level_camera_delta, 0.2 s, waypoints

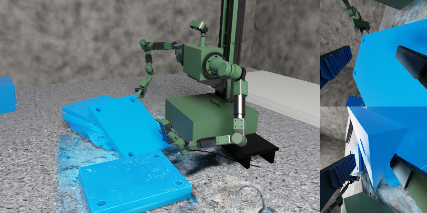R -179 693 2074, -39 52 -76, -12 79 60, 66. L -7 766 1736, -43 1 90, 24 96 11, 83. Camera 965, 0 34 94, 100 0 0

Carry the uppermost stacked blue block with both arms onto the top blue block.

R498504495500500500499 L500500500500500500499
